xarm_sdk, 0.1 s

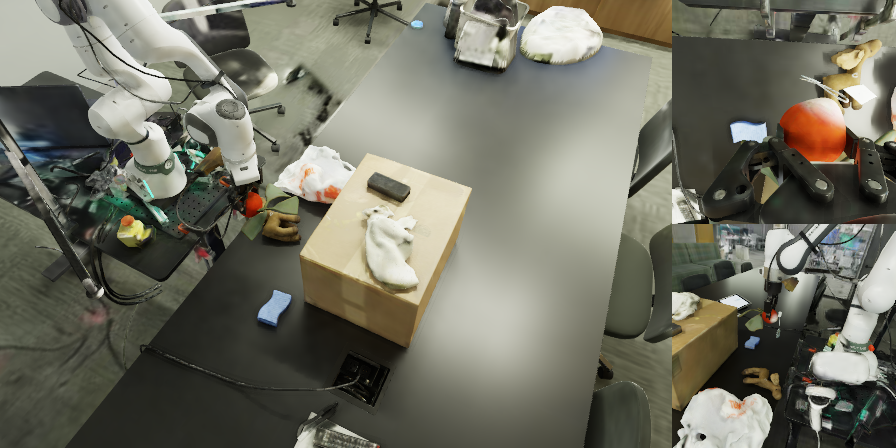R 383 -8 299, -1 -1 -100, -8 100 0, 64. Camera 1049 -654 1341, -31 53 -79, 86 50 0
arm.set_servo_cartesian([383.2, -7.7, 299.4, -179.8, -0.8, -175.4])
arm.set_gripper_position(620)

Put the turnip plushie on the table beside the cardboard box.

arm.set_servo_cartesian([366.1, -23.4, 267.9, -180.2, 0.0, -177.1])
arm.set_gripper_position(235)
